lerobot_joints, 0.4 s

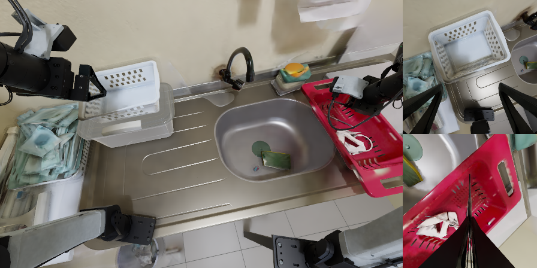R joints -18 113 93 -48 -4 -87, 446 -410 270, 38 -5 -92, 86 -34 37, 5. L joints 12 77 99 -85 5 12, 269 321 466, 47 1 -88, -1 -100 -2, 98. Camera 49 3 716, 47 11 -87, 13 -99 -6
{"right_j1.pos": -18.5, "right_j2.pos": 112.9, "right_j3.pos": 93.4, "right_j4.pos": -48.1, "right_j5.pos": -4.2, "right_j6.pos": -87.2, "right_grip.pos": 5, "left_j1.pos": 12.4, "left_j2.pos": 76.6, "left_j3.pos": 99.5, "left_j4.pos": -85.2, "left_j5.pos": 5.1, "left_j6.pos": 12.3, "left_grip.pos": 100}

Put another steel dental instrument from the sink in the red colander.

{"right_j1.pos": -21.7, "right_j2.pos": 128.0, "right_j3.pos": 105.1, "right_j4.pos": -55.5, "right_j5.pos": -4.7, "right_j6.pos": -89.1, "right_grip.pos": 0, "left_j1.pos": 12.4, "left_j2.pos": 76.6, "left_j3.pos": 99.5, "left_j4.pos": -85.2, "left_j5.pos": 5.1, "left_j6.pos": 12.3, "left_grip.pos": 100}
